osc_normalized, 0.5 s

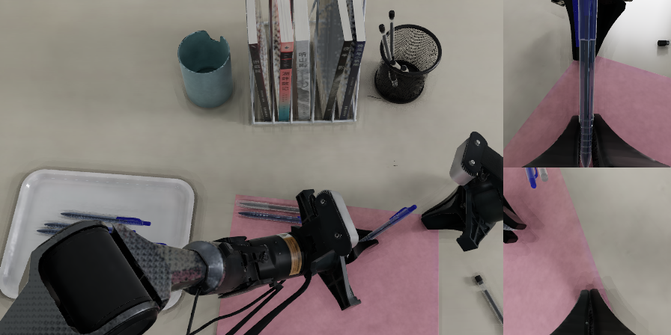R 291 -242 15, -4 69 -72, 80 -41 -43, 0. L 254 -141 28, 30 -81 -51, -94 -34 -2, 7. Camera 3 -4 853, 40 2 -92, 1 -100 -2

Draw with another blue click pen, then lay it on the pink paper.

[0.000, 0.000, 0.000, 0.000, 0.000, 0.000, 1.00, 0.188, 0.022, 0.066, -0.002, 0.002, 0.081, 1.00]
